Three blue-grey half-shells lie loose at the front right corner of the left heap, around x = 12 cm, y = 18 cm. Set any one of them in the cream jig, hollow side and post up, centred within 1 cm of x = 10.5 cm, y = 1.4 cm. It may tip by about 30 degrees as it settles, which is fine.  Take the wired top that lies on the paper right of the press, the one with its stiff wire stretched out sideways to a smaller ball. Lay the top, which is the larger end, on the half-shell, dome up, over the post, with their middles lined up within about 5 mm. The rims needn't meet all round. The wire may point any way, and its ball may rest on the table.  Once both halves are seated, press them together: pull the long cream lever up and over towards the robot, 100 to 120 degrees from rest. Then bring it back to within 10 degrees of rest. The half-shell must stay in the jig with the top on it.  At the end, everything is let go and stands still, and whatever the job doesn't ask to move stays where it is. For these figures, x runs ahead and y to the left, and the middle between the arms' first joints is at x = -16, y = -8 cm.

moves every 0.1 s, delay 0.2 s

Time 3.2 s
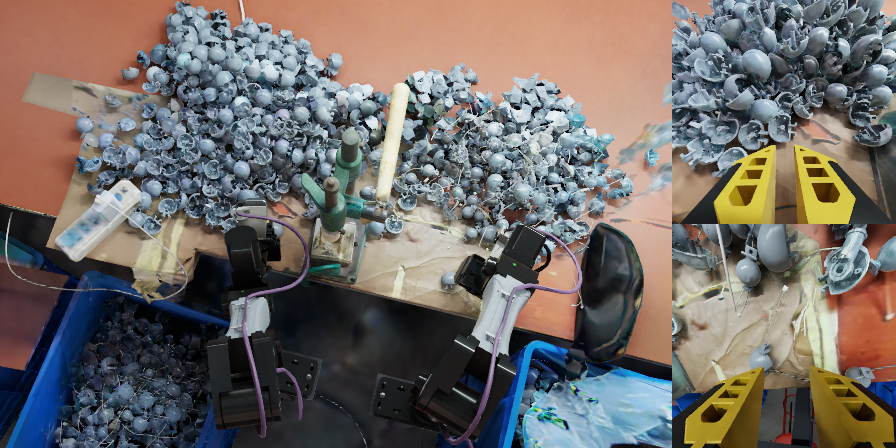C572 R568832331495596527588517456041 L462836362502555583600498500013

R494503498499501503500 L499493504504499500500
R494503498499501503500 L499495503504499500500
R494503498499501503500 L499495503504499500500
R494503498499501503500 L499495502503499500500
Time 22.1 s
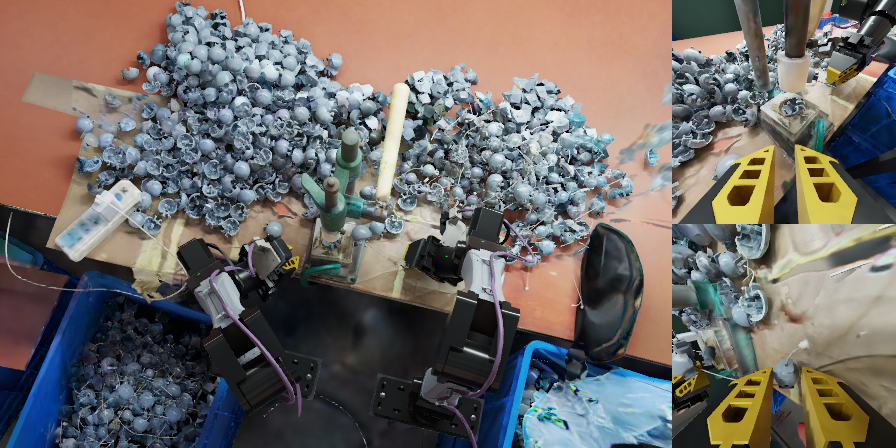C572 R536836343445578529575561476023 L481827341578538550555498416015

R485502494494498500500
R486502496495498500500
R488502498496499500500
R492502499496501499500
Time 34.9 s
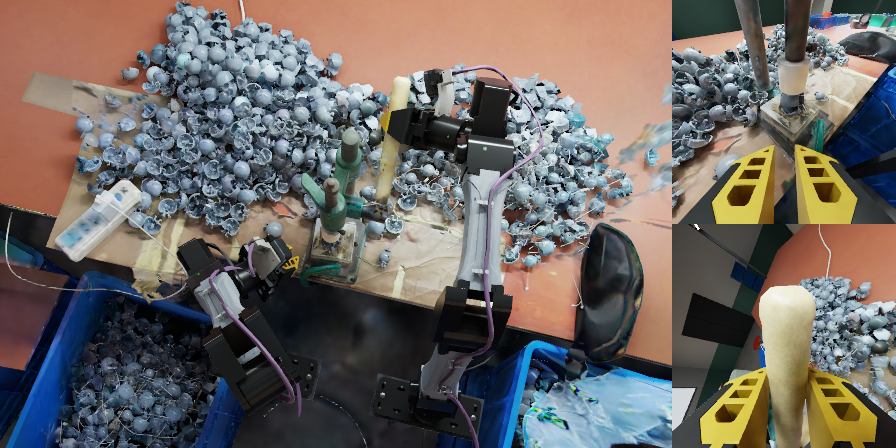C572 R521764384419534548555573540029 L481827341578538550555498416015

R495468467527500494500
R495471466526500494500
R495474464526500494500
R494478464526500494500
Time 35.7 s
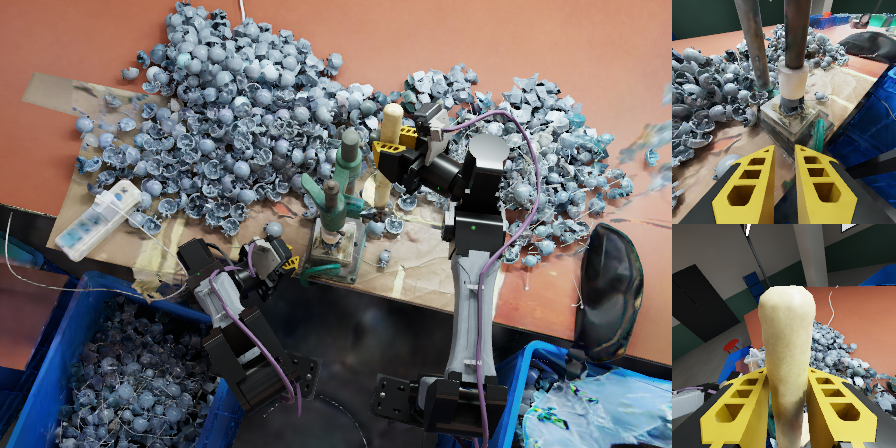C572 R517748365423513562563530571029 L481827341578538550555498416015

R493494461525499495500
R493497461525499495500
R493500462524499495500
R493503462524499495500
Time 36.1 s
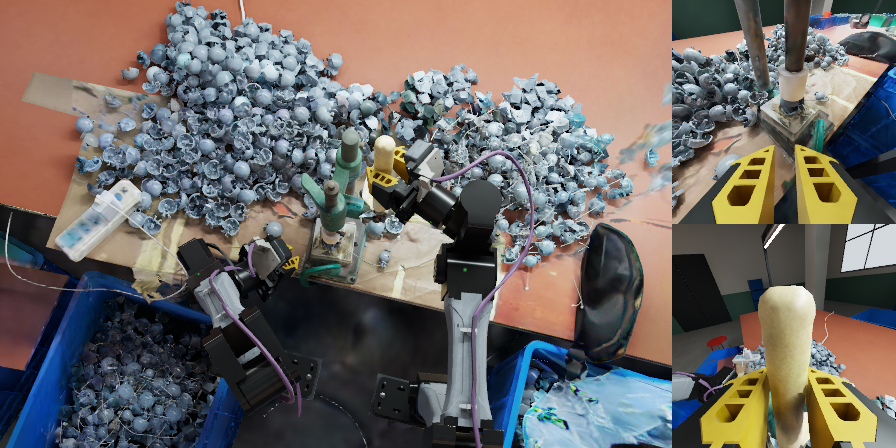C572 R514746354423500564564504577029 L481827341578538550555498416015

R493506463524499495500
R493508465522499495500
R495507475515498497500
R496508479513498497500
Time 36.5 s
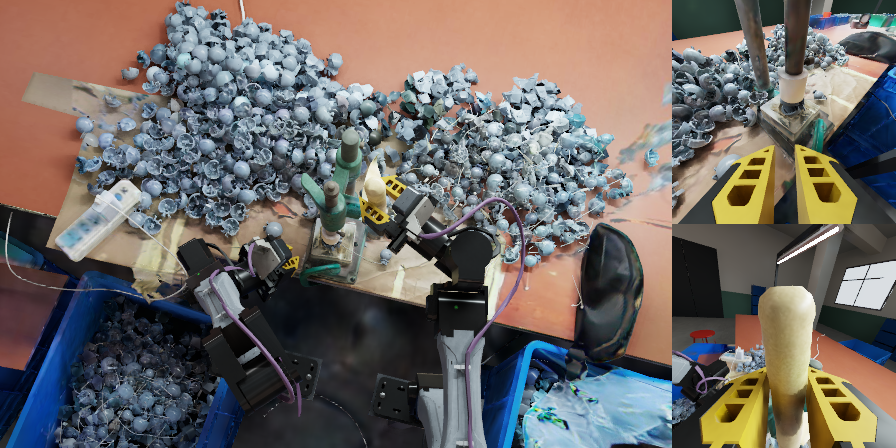C572 R511746342423487563564478574029 L481827341578538550555498416015

R497508481511498497500
R497509481512499497500
R497509483510499497500
R498508486508499498500
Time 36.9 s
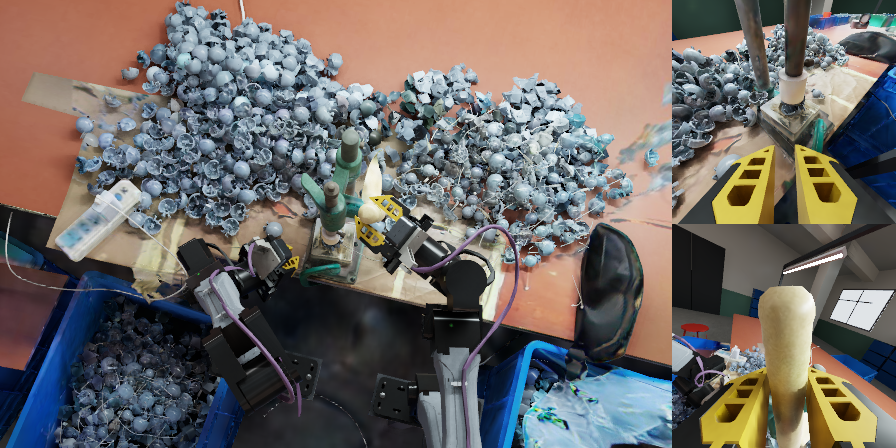C572 R510748336422481560562465570029 L481827341578538550555498416015

R498507488507499498500
R499508488507499498500
R498508488507499498500
R498509488507499498500
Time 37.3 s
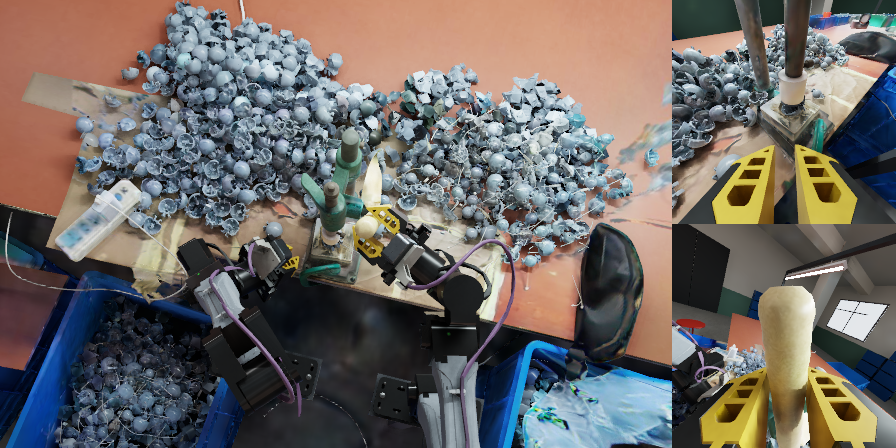C572 R509750333422477558561458567029 L481827341578538550555498416015

R499507490505499498500
R500506492504499499500
R500505494
R500505494
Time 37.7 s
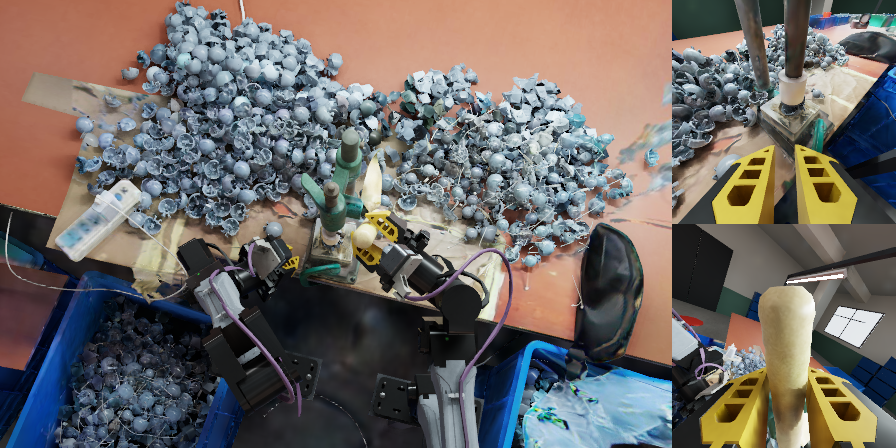C572 R509751331421475556561453564029 L481827341578538550555498416015

R500505495
R500505495
R500505495
R500505496
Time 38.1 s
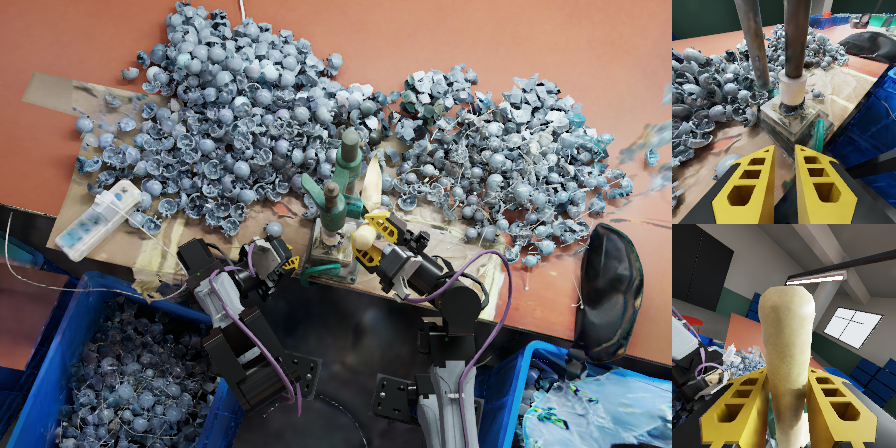C572 R509751330421474556561453564029 L481827341578538550555498416015

R500505496
R501501501496499500500
R503498507491499501500
R505494517483499503500
R507488524477499505500
R508487529474499506500
R508489530473499506500
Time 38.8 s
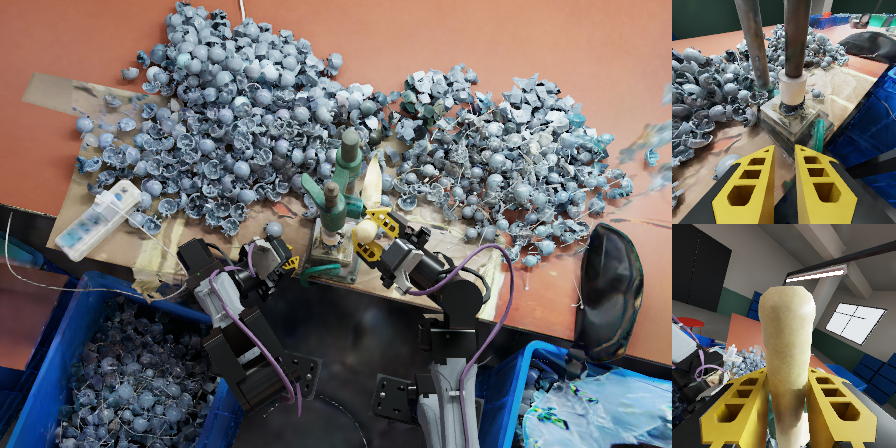C572 R509750333422477558562459567029 L481827341578538550555498416015

R508492531473499506500
R508495532472499506500
R508500533472499506500
R508502532472499506500
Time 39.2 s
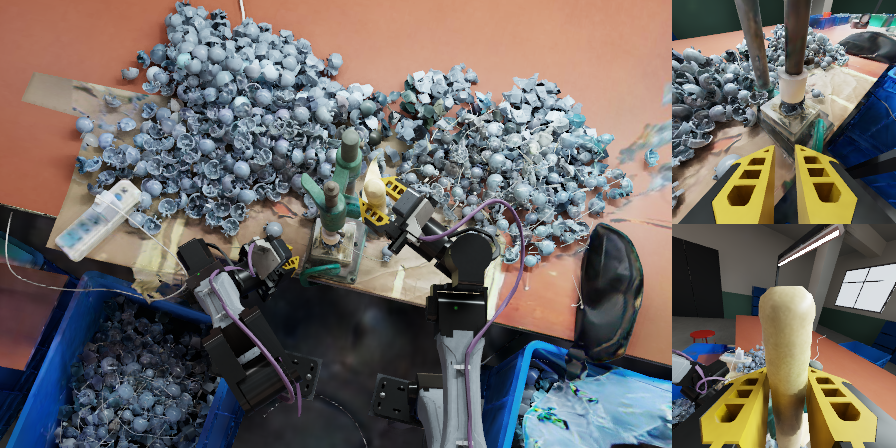C572 R512746344423489563564484575029 L481827341578538550555498416015

R507504531473499506500
R507506531472499506500
R507509530473499506500
R507511529473499506500
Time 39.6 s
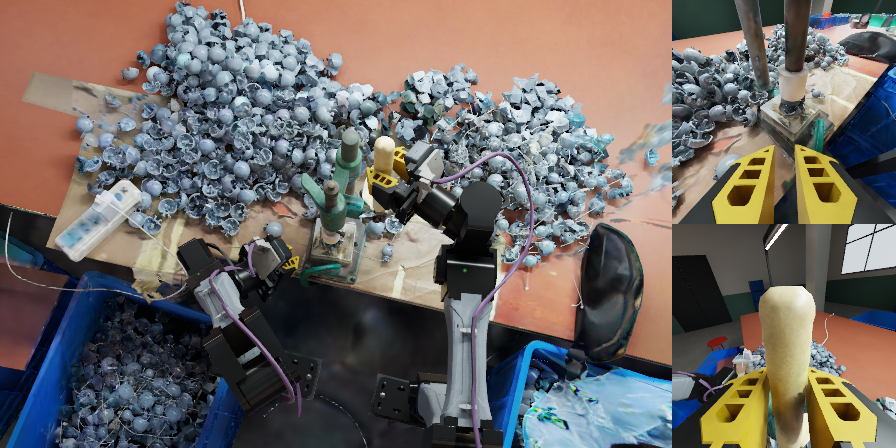C572 R515746356423502564564510576029 L481827341578538550555498416015

R507513528473499506500
R507515527473499506500
R506517525473499506500
R506518524473500506500
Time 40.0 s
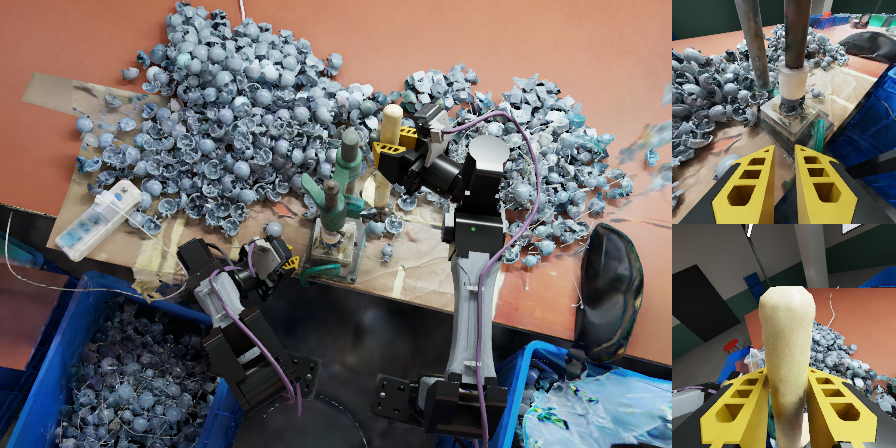C572 R518749367422515561562536570029 L481827341578538550555498416015

R506520522473500506500
R506521521473500506500
R505523519473500506500
R505524517473499507500
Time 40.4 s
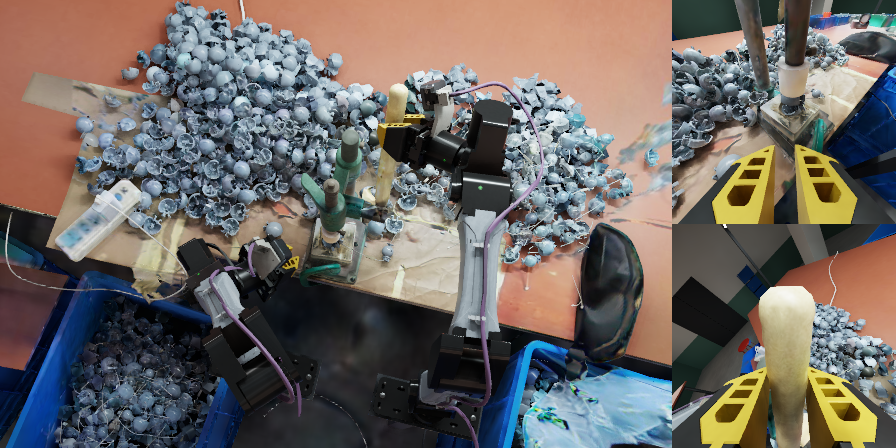C572 R520756377421527556559558556029 L481827341578538550555498416015

R504525514473499507500
R504525512474499507500
R503526509474499507500
R502526508474499507500
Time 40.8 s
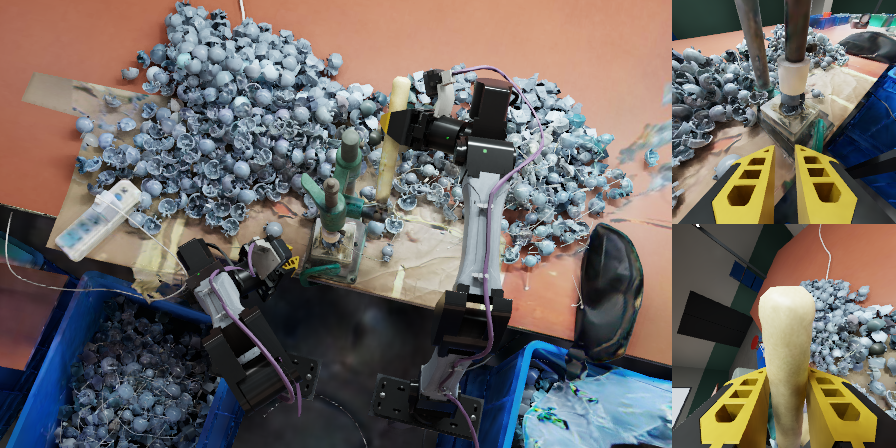C572 R522765385419537547555575536029 L481827341578538550555498416015

R501522504477499507500
R501517502481499506500
R501506499489500505530
R500498497495500503530
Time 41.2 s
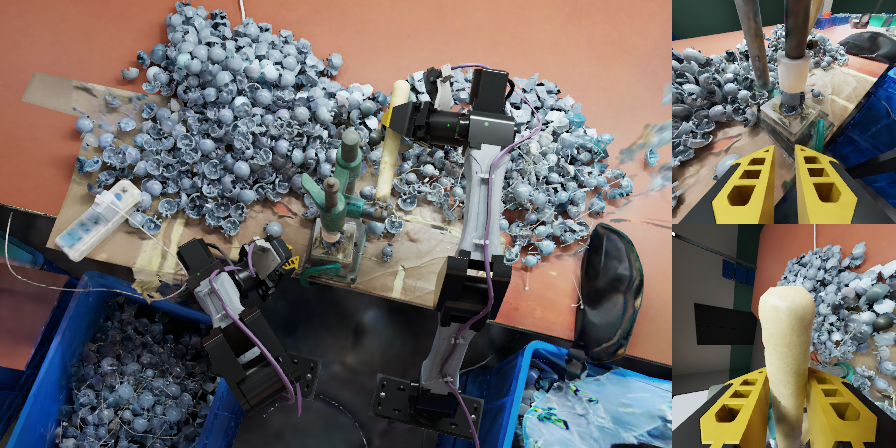C572 R523776389417543536551585514029 L481827341578538550555498416015

R499493496498499503519
R499493497499499503500
R500492498
R500494499
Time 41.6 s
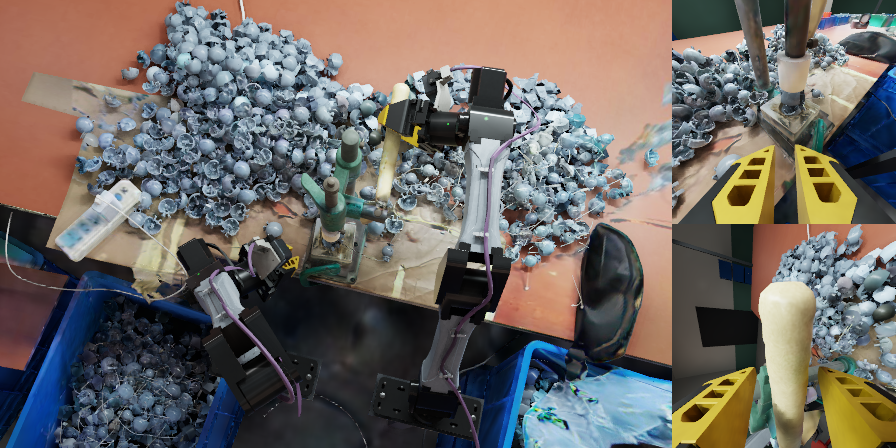C572 R523778389417544533550586509058 L481827341578538550555498416015

R505493497
R509493496
R514492495
R518494495
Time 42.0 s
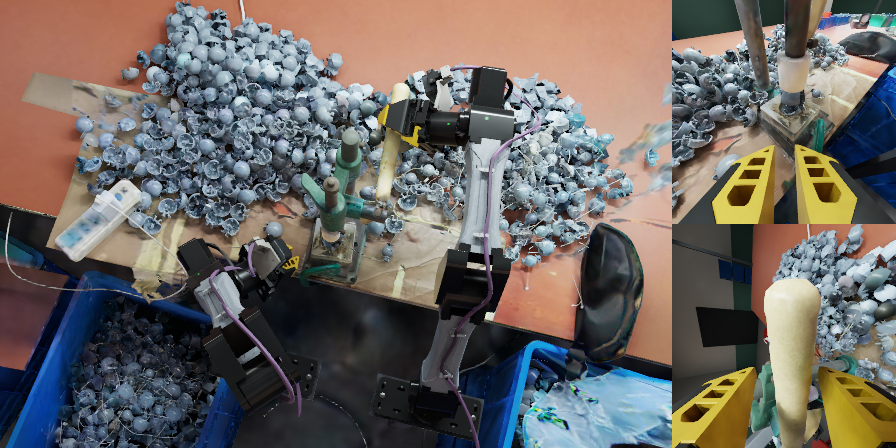C572 R523777388417545533550586508058 L481827341578538550555498416015

R519498495500499503500
R515501495499499503500
R512501495499498503500
R508500497500498504500
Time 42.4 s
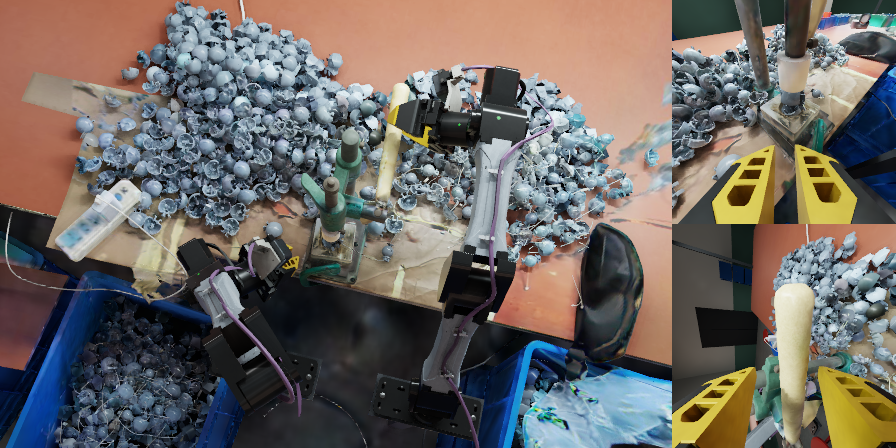C572 R527775387417545534550586509058 L481827341578538550555498416015

R508499498500498504500
R509499497500499504500
R511499497500499504500
R510499498500499504500
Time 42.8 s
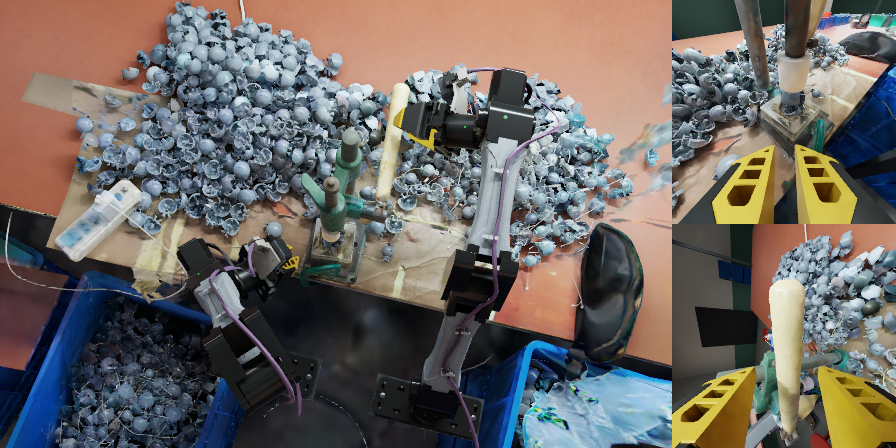C572 R529775386417545533550586508058 L481827341578538550555498416015

R507499499500499504500
R504499500500498504500
R502500500500498504500
R502500500500499504500
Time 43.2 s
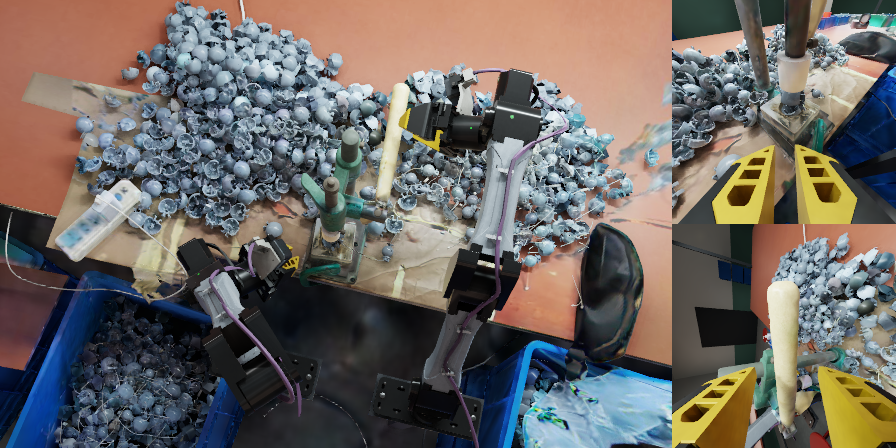C572 R532774385417545533551586508058 L481827341578538550555498416015

R502501499500499504500
R502500499500499504500
R502500499500499504500
R502501499500499504500
R502501499500499504500
R502501499500499504500
R502500499500499504500
R502500499500499504500
R502501499499500504500
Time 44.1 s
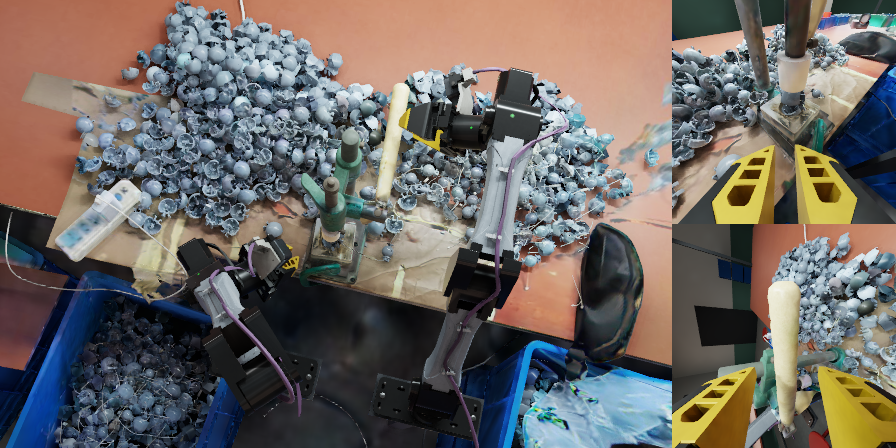C572 R532774386417545533550586509058 L481827341578538550555498416015

R502502500499500503500
R502502500499500503500
R502502500499500503500
R503502500499500503500
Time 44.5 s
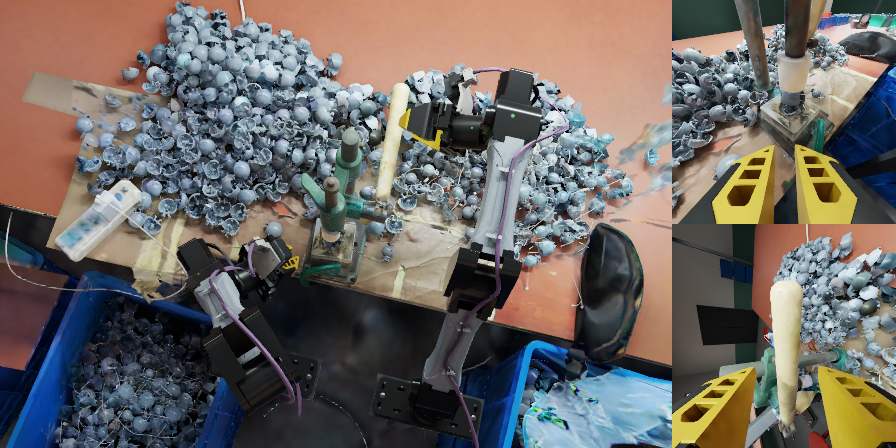C572 R532774385417544533550586510058 L481827341578538550555498416015

R503502500499500503500
R503502500499500503500
R502502500499500503500
R502502500499500503500
R502502500
R501503500
R501503500
R501503500
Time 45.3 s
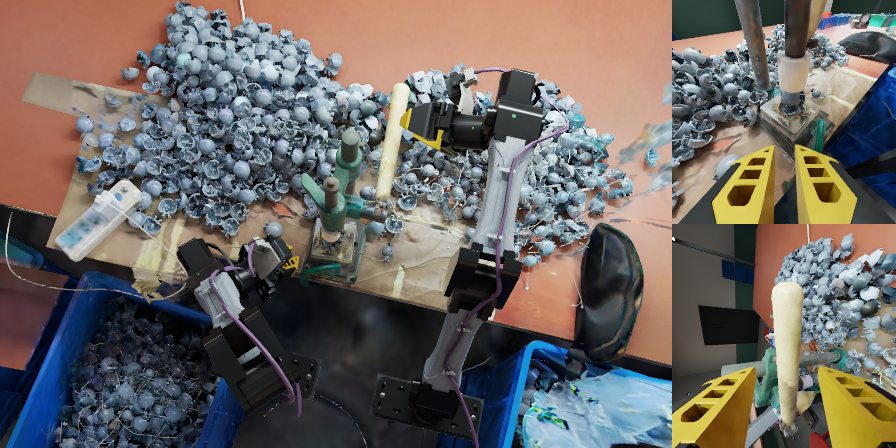C572 R532773385416543533549587510058 L481827341578538550555498416015

R505507494
R509510487500500501500
R513519478500500498500
R514516471504500496500
R511507471508500493500
R509509472509499491494
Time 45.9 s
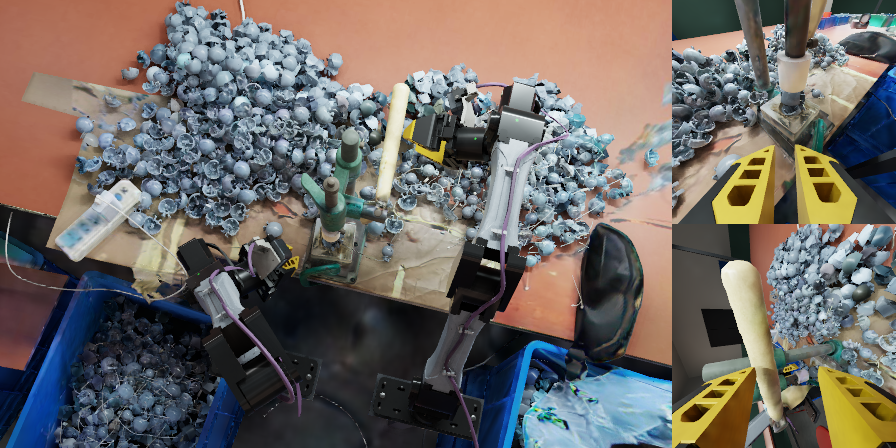C572 R534783382415544530546589502058 L481827341578538550555498416015

R508516474508499489494
R508526474506500489495
R509531475504500488494
R510530476505500488495
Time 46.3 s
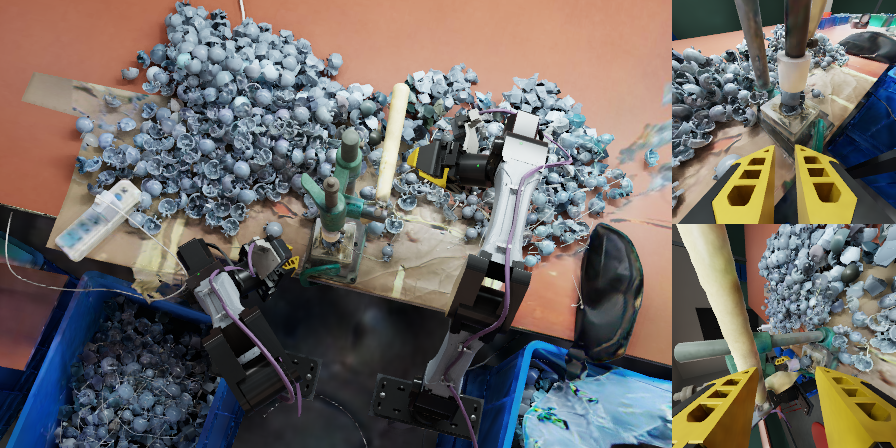C572 R536789372417547530549587502053 L481827341578538550555498416015

R511528477505500487500
R511529476505500487495
R511530476505500487495
R511531477504500487500
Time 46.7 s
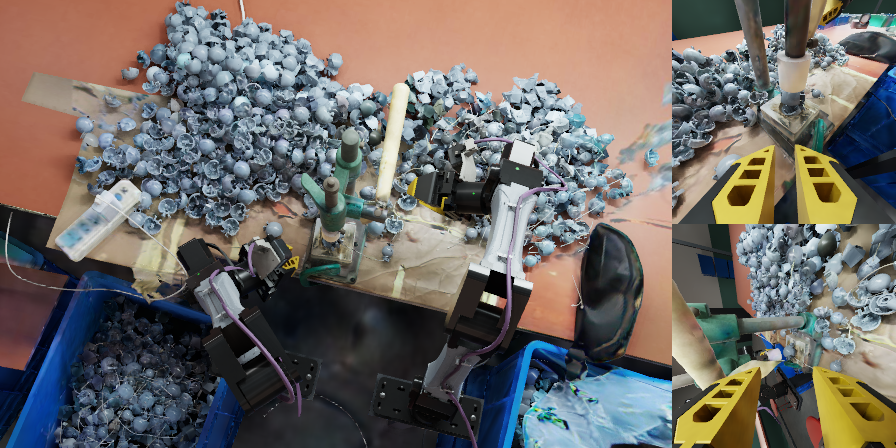C572 R537801363420553529555583499047 L481827341578538550555498416015

R509532478503500487500
R507533479503500486500
R505526484503500487500
R501525488503501486494
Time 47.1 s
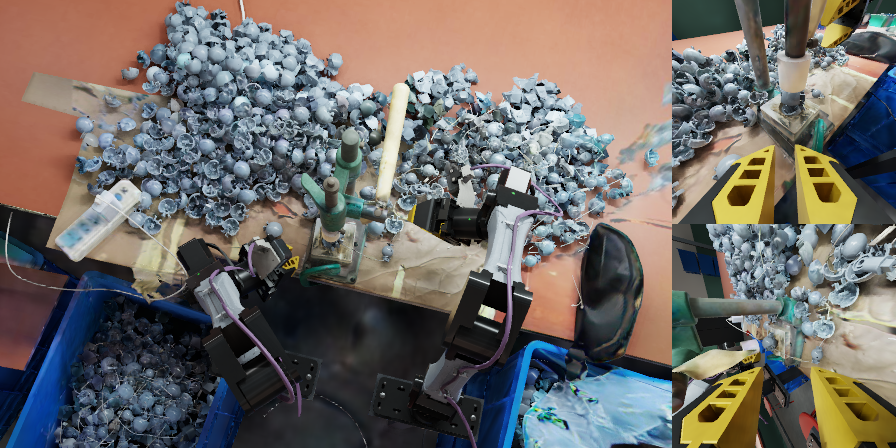C572 R538812354425560527561579496043 L481827341578538550555498416015

R497523493503501487494
R495520495501502488500
R494517498500501489500
R495514499501502490500
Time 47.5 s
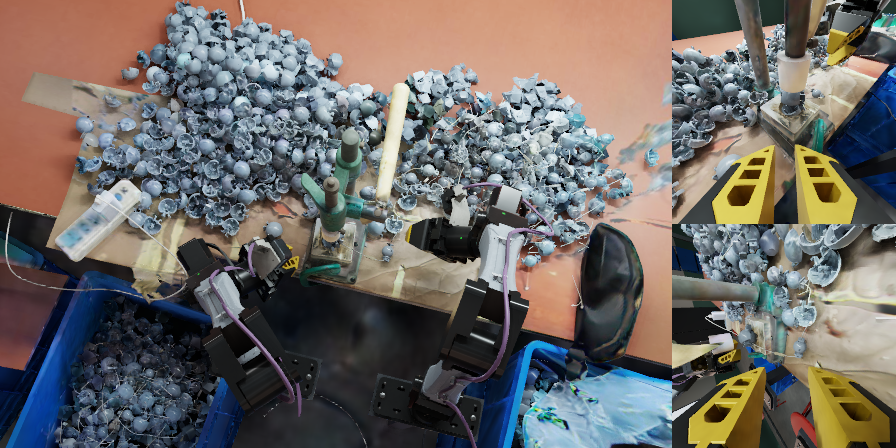C572 R537822348430567527568573496038 L481827341578538550555498416015

R496513498501502491500
R496510498500503492500
R498507501501502492500
R499504502501502493500
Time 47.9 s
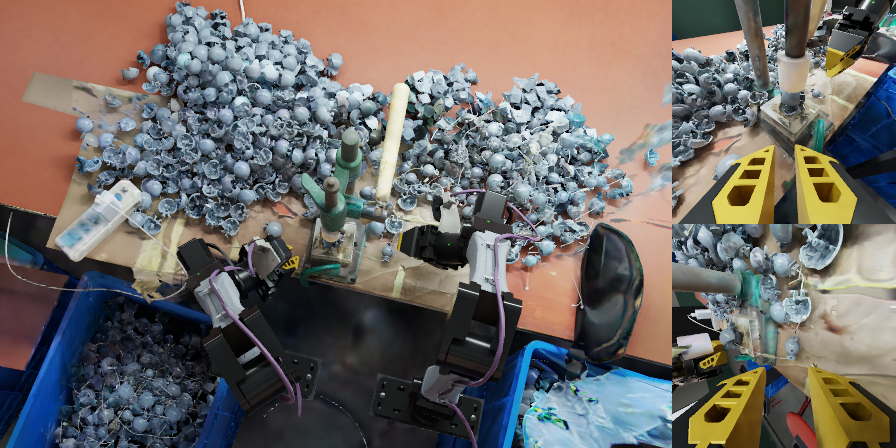C572 R534827346434571525572569494038 L481827341578538550555498416015

R499504501501502494500
R498504499501502494500
R498505498501502494500
R498503499501502494500
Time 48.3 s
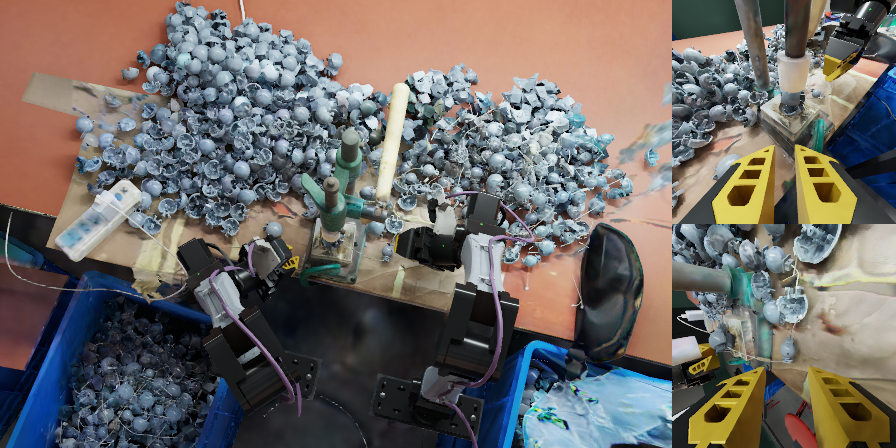C572 R533830346437574525575566493038 L481827341578538550555498416015

R500501501501502495500
R501499502502502495500
R501498502502501496500
R501497501502501496500
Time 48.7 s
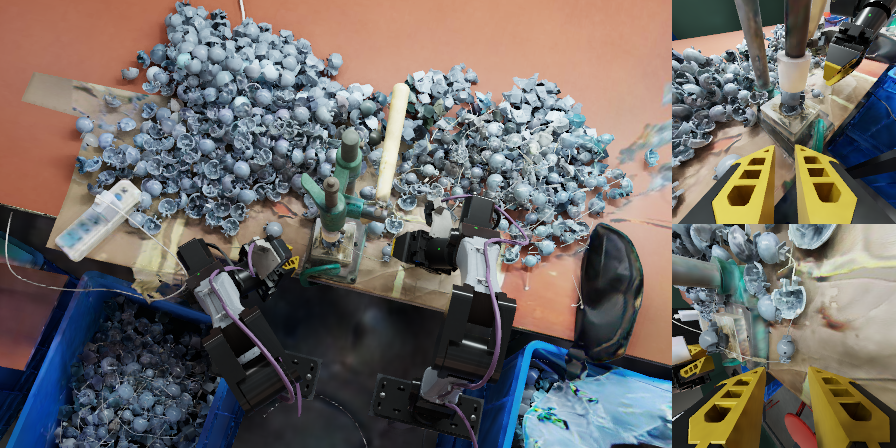C572 R532832345439575524576565492038 L481827341578538550555498416015

R501497501501501497500
R501497501501501497500
R500497501501501497500
R501497502502501497500
R501497502502501497500
R500497501502501497500
R500497501501501497500
R500497501501501497500
R500497501501501497500
R500497501501501497500
R501497501502501497500
R501497501502500497500
